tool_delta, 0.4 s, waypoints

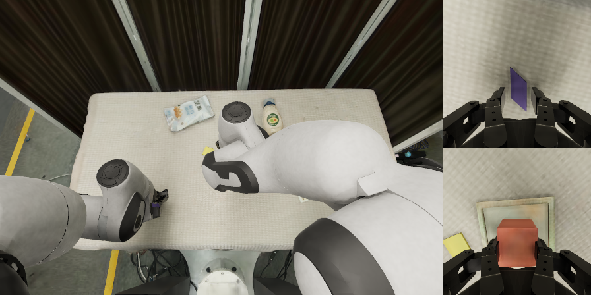R 27 821 306, 0 100 -1, 73 0 -68, 41. L -241 835 163, 0 100 0, -97 0 -23, 36. Camera 866, -1 92 40, 100 1 0

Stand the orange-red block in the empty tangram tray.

R500500501500500501460 L500501510500500499500
